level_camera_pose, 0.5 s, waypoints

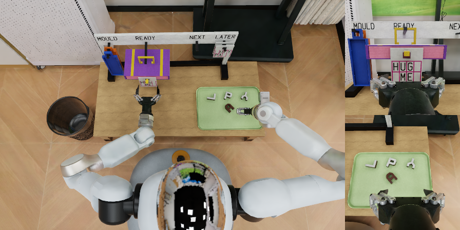R 386 1225 401, 0 94 35, 100 0 0, 101. L -141 1221 548, 1 10 99, 100 -1 -1, 100. Camera 1584, -1 96 29, 100 1 0
R596806350500594535600500500101 L465805387501510599600499499100

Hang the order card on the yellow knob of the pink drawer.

L465804377501510599600499499102
